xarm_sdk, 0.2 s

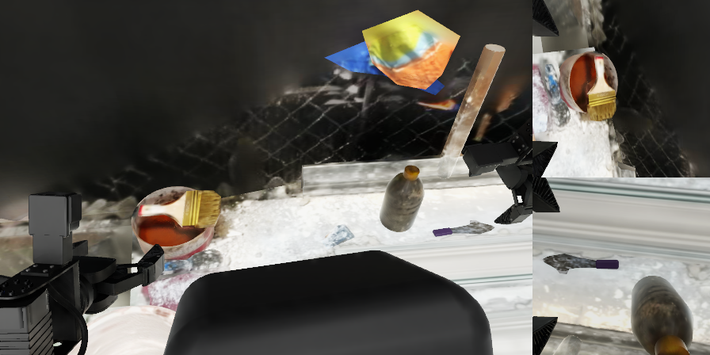R 509 -459 136, 19 5 -98, 98 8 20, 108. L 373 226 269, 81 -12 -58, -16 -99 -2, 108. Camera 6 19 771, 70 -3 -71, -8 -100 -4
right.set_servo_cartesian([508.7, -459.5, 135.8, 168.5, -2.0, 95.1])
right.set_gripper_position(850)
left.set_servo_cartesian([373.3, 226.5, 269.4, -178.2, -54.7, -10.7])
left.set_gripper_position(850)

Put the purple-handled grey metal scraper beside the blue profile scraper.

right.set_servo_cartesian([512.9, -464.8, 132.8, 169.9, -0.2, 96.9])
